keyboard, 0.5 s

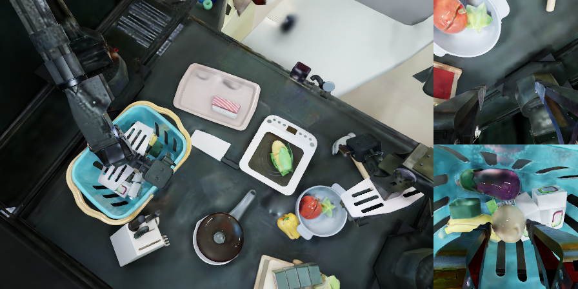R -196 692 145, 2 100 -1, -49 0 -87, 40. L 314 594 23, 19 95 -23, 93 -11 34, 60. Camera 757, 0 96 27, 100 0 0

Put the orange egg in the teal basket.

R> r1 z13
